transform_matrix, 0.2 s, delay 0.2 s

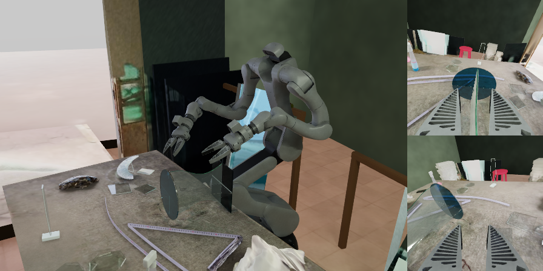R 569 -57 204, 63 59 -51, 61 -78 -15, 59. L 455 232 285, 90 4 -42, 11 -98 15, 68. Camera 1006 1690 959, -32 -88 -34, -94 34 0
right matrix: 0.485 0.610 0.627 0.569 0.220 -0.779 0.587 -0.057 0.847 -0.147 -0.512 0.204; gripper: 0.059
left matrix: 0.412 0.112 0.904 0.455 0.182 -0.983 0.039 0.232 0.893 0.148 -0.425 0.285; gripper: 0.068

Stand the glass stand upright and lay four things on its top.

right matrix: 0.364 0.817 0.447 0.597 0.348 -0.565 0.748 -0.016 0.864 -0.116 -0.490 0.201; gripper: 0.055
left matrix: 0.449 0.115 0.886 0.484 0.122 -0.990 0.067 0.229 0.885 0.078 -0.459 0.273; gripper: 0.055
